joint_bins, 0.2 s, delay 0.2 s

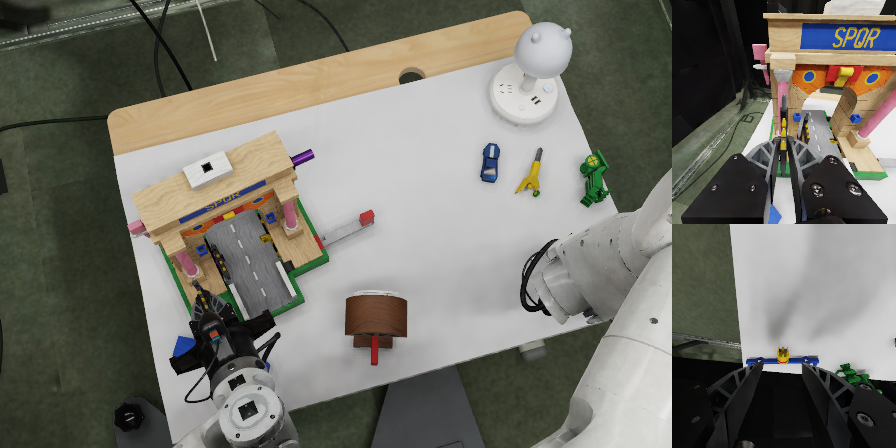R joints 4 -42 -85 -91 26 31 6, 264 -521 78, 11 -47 -88, 98 21 1, 47. L joints 89 -66 -29 -103 -39 1 71, 368 81 162, 85 17 -50, 20 -98 1, 6. Camera 83 -37 1230, 31 -8 -95, -26 -96 0

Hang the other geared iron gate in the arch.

128 128 128 128 128 128 128 153 123 114 130 144 131 127 127 0
